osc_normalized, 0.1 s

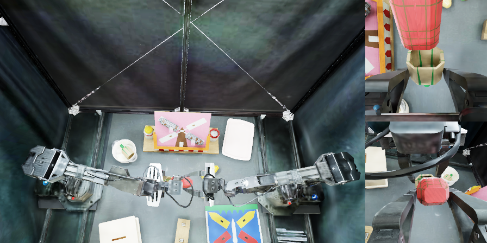R -18 -13 302, 10 94 -33, 97 -2 26, 38. L -5 73 233, 25 -32 -91, -96 1 -27, 46. Camera -217 18 1244, 43 -2 -90, 2 -100 3

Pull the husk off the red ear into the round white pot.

[-0.002, -0.061, -0.020, -0.018, -0.096, 0.011, 1.00, 0.037, 0.068, 0.070, 0.036, -0.027, -0.022, 0.96]
